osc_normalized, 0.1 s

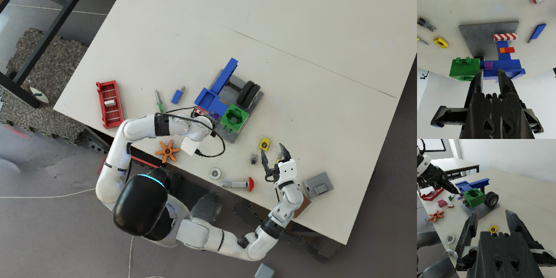R 333 -253 222, 73 65 -20, 66 -75 0, 57. L 354 -32 174, 51 -6 -86, 15 99 2, 29. Camera 27 -169 1398, 21 9 -97, 41 -91 0

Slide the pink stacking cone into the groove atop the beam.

[0.000, 0.000, 0.000, 0.000, 0.000, 0.000, -0.35, -0.008, -0.002, 0.013, 0.000, 0.000, 0.000, 0.28]
